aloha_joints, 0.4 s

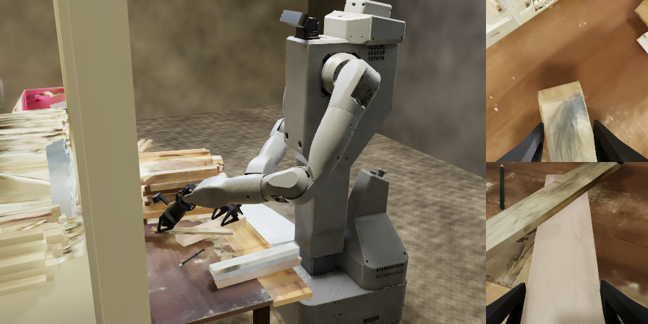R joints 11 -35 42 104 -31 -11 -24, 425 -82 42, 80 30 -52, 35 -94 1, 62. L joints 37 18 -66 -69 51 35 -11, 657 -76 55, 51 -38 -77, -60 -80 0, 43. Camera 946 1710 979, -31 -89 -34, -94 33 0
[0.652, 0.306, -1.159, -1.202, 0.889, 0.609, -0.200, 0.47, 0.185, -0.611, 0.732, 1.816, -0.537, -0.199, -0.419, 0.68]

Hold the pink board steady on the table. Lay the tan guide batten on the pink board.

[0.652, 0.301, -1.165, -1.188, 0.883, 0.599, -0.189, 0.00, 0.184, -0.612, 0.731, 1.822, -0.548, -0.221, -0.417, 0.23]
